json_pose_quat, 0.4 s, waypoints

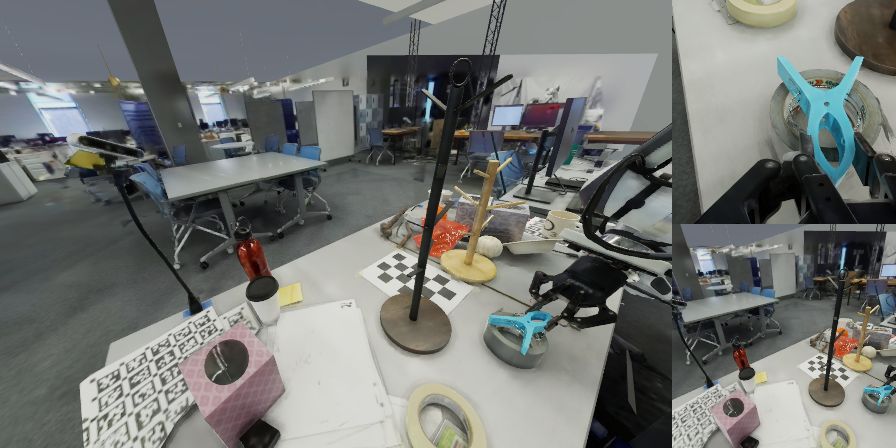R 498 -110 72, 30 73 -61, 92 -38 0, 32. Camera 519 408 489, 70 -54 -46, -63 -77 -6
{"arm": {"position": [0.498, -0.110, 0.072], "rotation": [0.247, -0.746, -0.497, -0.367], "gripper": 0.032}}

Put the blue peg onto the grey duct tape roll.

{"arm": {"position": [0.504, -0.109, 0.077], "rotation": [0.248, -0.745, -0.489, -0.381], "gripper": 0.000}}
